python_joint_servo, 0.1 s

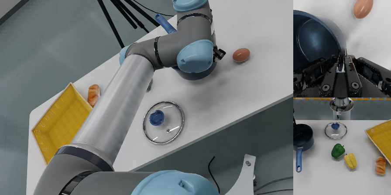R joints 99 -101 -104 -59 98 39, 572 -5 113, 8 15 -99, -49 -86 -17, 9. Camera 150 -250 760, 34 54 -77, 22 -84 -50
arm.servo_j([1.732, -1.759, -1.811, -1.033, 1.709, 0.687])
arm.gripper.move(0.009)

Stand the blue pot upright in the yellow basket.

arm.servo_j([1.783, -1.694, -1.750, -1.170, 1.721, 0.567])
arm.gripper.move(0.000)
